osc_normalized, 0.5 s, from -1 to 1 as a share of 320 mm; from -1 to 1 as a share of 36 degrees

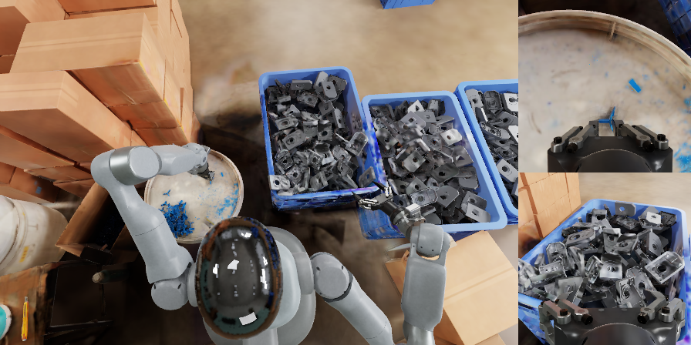R 302 -454 216, 76 33 -57, 39 -92 0, 97. L 435 207 16, 0 0 -100, -41 -91 0, 18. Camera 50 -33 1153, 34 -1 -94, -5 -100 -1

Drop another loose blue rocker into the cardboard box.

[0.000, 0.000, 0.000, 0.000, 0.000, 0.000, -1.00, -0.047, 0.163, 0.107, 0.001, -0.003, -0.045, 1.00]
